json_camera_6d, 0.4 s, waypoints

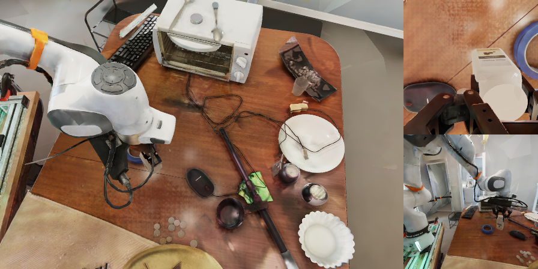R -149 61 733, -1 46 89, -58 -72 37, 43. Camera 836, 0 -45 -89
{"arm": {"position": [-0.149, 0.061, 0.733], "rotation": [-0.814, 0.513, -0.273, -0.581, -0.725, 0.371], "gripper": 0.043}}

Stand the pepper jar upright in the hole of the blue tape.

{"arm": {"position": [-0.207, 0.002, 0.769], "rotation": [-0.819, 0.514, -0.256, -0.574, -0.732, 0.367], "gripper": 0.003}}
